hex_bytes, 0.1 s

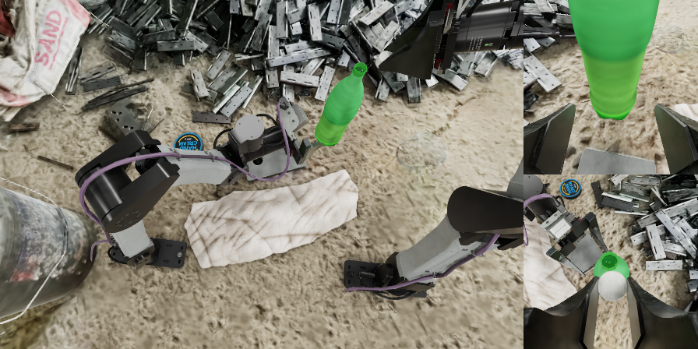R 206 367 318, -84 44 31, 36 2 93, 29. L 108 601 297, 91 7 41, 41 0 -91, 87. Camera 718, -3 96 28, 100 3 0

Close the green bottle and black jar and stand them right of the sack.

800800800800800800D467FE7FD882800800800000
